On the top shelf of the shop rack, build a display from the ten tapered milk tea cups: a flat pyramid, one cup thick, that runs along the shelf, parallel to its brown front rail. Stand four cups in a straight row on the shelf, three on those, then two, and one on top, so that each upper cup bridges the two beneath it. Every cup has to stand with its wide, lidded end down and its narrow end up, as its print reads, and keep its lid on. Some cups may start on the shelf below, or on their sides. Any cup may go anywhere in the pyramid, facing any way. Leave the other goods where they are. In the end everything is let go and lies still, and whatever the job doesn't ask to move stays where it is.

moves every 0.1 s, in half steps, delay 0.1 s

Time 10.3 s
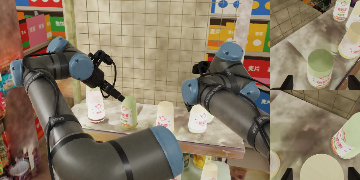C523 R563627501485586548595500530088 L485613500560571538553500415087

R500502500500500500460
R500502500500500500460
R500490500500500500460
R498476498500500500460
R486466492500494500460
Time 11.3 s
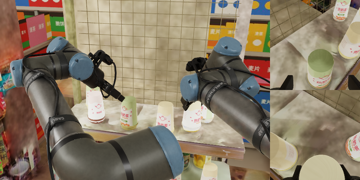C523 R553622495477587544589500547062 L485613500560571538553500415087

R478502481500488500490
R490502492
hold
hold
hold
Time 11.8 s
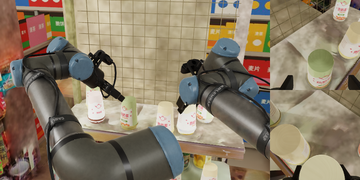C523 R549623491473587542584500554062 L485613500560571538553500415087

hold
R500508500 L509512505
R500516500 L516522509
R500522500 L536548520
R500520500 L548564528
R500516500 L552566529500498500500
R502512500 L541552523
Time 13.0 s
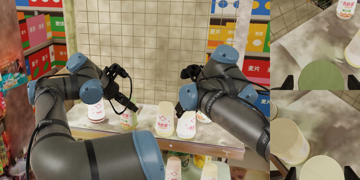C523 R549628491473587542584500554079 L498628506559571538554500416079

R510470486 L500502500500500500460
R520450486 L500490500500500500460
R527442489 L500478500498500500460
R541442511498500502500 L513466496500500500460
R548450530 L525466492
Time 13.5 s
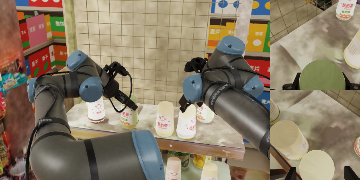C523 R553619489473587542584500554078 L498625506559571538554500416062

R573462568498500502509 L557482476
R589470590500500500509 L575494466
R604484606500500500509 L573504467
R600494604 L553504477
R577500578502500498500 L525502490
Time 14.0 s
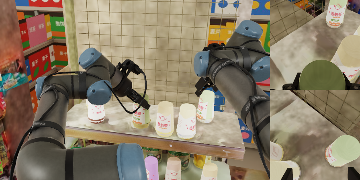C523 R571612506472587542584501554088 L511622501560571538554500416062

R552500554 L511502494
R522500523
R510500512
hold
hold
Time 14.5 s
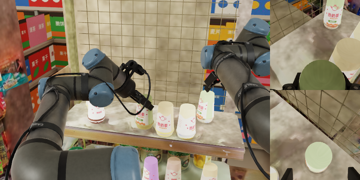C523 R579612515473587542584500554088 L513622500560571538554500416062

R497512507 L498510502
R492524512 L498518502
R484550525 L500524502
R479568532 L500522500
R479568532 L500518500
R482558525 L500514500
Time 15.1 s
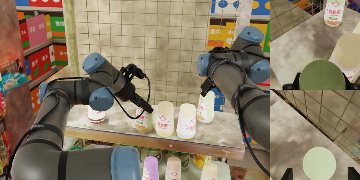C523 R577621520473586542584500554088 L513626500559571538554500416062

R489538518 L500508502500500500517
R492530514 L500504500500500500517
R497514507500500500460 L500500500500500500517
R496508503500500500460 L500500500500500500512
R500502500500500500460 L491488493
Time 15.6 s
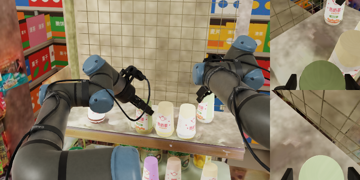C523 R575628523473586543584500554079 L513628500559571538554500416078

R500502500500500500460 L480476487
R500488498500500500460 L469470475503502506500
R500474498500500500460 L468474467506504511500
R498460478500500500460 L469498451515510528500
R495458460 L470516442521516539500
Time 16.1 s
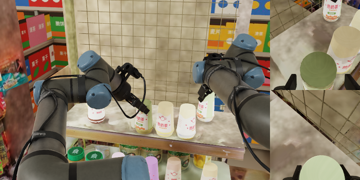C523 R574626523473587542584500554062 L508624495556573539552505415079

R488474411 L473552426531528560500
R485494377 L473572415535536573500
R482506351 L492594410538548581500
R481506355 L507598413538552579500
R483504389 L533604421535562575500
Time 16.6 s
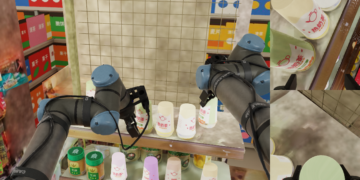C523 R572622500473586543584500554062 L503638478528583548516545412079

R487504423 L546606427533564573500
R494502468 L562608447529566574500
R497502484 L570612461530566576500
L580608494528562578509
L590606513530560580509
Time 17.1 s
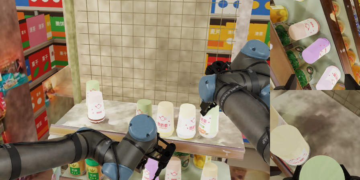C523 R569623487473586543584500554062 L515662465506579561444554437079

L597598546530550580508
L601592566532546580500
L600580586531534572500
L595574589530530566500
L569552569520518545500
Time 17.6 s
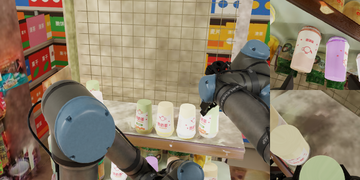C523 R569623487473586543584500554061 L537682477488559580405516474087

L549536548514512532500
L522514521506504513500
L512506508503502506500
hold
hold
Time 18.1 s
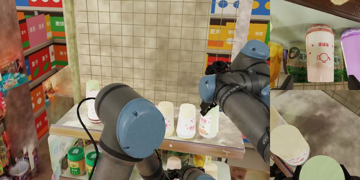C523 R569623487473586543584500554061 L545688486484550585402500482087

hold
hold
R500508500 L498508511
R502516500 L494516523
R500520500 L486534549
R500520502 L483544566
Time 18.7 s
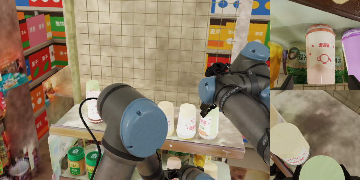C523 R569625487473586542584500554061 L544690488484550585402500482087

R500516502 L483544568
R500512502 L490536557
R500506500500500500517 L492524538
R500504500500500500517 L495518527
R502500500500500500517 L496508513500500500460
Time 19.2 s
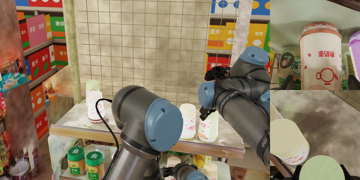C523 R569627487473586542584500554063 L541698500484550585402500482087

R502500500500500500514 L499506506500500500460
R507484493 L500502502500500500460
R510470488 L500502502500500500460
R522460476497506507500 L500492500500500500460
R529464469494512513500 L500482500500500500460
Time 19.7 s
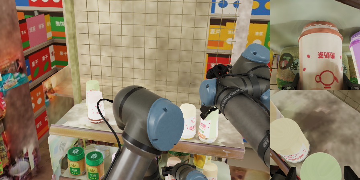C523 R571625485473587542584500554078 L541698501484550585402500482064

R544484460489530528500 L500468486500502502460
R549504457484542537500 L499464474
R561528455479558552500 L495448436504504501490
R563538454478566561500 L490438408508506501490
R568548462475572567500 L482422383510510500490
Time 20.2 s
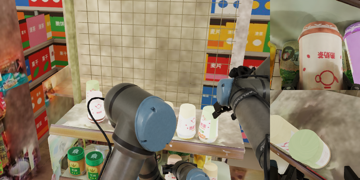C523 R581624476462582542592529525078 L541690494485549586401500484064

R568552470475572567500 L475418381510512500490
R572560481473572566500 L472406389510514498490
R573566487471574566500 L475402401510514498490
R570574496469572566500 L479390427508514499490
R567578500469570566500 L484382442504514499490
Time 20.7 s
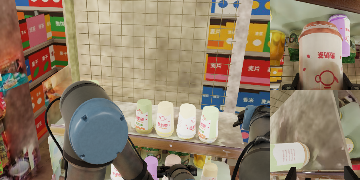C523 R597637470449568553562571467078 L536670470495542591400501494064

R555584503465568567500 L490366465502514498490
R547586504463566567500 L496356478500514498490
R526590508459560568500 L499348496498514498490
R512592512459556568500 L499348506496514499490
R487594517458548564510 L501348520494514499490
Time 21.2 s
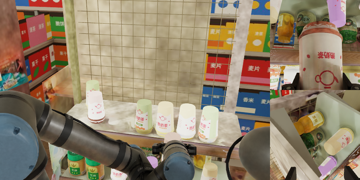C523 R607657471446557562494571430078 L534639463505542591400502505064

R471594519458544562510 L505350528494512499490
R447594523455536559510 L507352539494512501490
R437592525453534557500 L508356547496512499490
R429588525454528551500 L512370571496512501490
R427584523458526548500 L517384586494510503490
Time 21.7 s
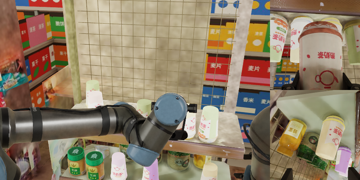C523 R598677476441552562444529422088 L536606472514546588401503515064

R442562516468518536500 L523424606495508505490
R459544511478512524500 L528454613495506505490
R485518505490504510500 L522488592497506505490
R494510501 L515494564
R500500500 L507504527
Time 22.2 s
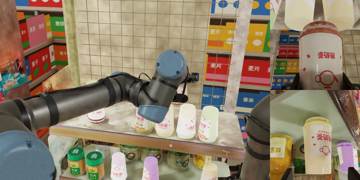C523 R588689479436550558433500426088 L540593493518550585402500521064

L504500513
hold
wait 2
R493506509 L500508500
R485514519 L500516500
R462532537 L500524500
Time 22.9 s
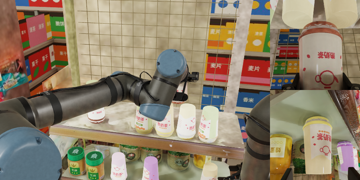C523 R588689480436550558433500426088 L541593496518550585402500521064

R448544550 L500524500
R445544548 L500520500
R456536540 L500516498
R470524526 L500510500498500500517
R477518518 L498506500498500500517
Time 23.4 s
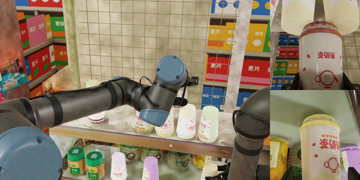C523 R578697490436550558433500426088 L541597496518550585402500521064

R489510508500500500460 L498504500498500500517
R494506503500500500460 L500500498500500500512
R500502500500500500460 L497492484
R500502500500500500460 L493484473
R500494498498500500460 L477476451495494495500
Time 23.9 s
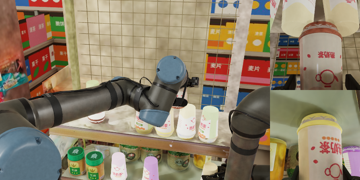C523 R576698491436550558433500426064 L541597494518550585402500521080

R502484498498500500460 L465472441492490489500
R511476492500500500460 L436482434481478475500
R520478486 L414496440473468464500
R550478459502502498490 L385518459460450454500
R572478437502504498490 L375532479453440453500
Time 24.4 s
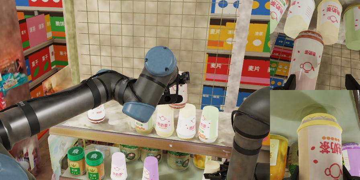C523 R578695490436550558433500426064 L528594482514559580402518504080

R594468408506508499490 L365536518448430458500
R595462396508510501490 L365534542447428463500
R588442389509514503490 L367530566445426465500
R576428391510516500490 L369530574445426463500
R547412411508516499490 L374528579447430463507
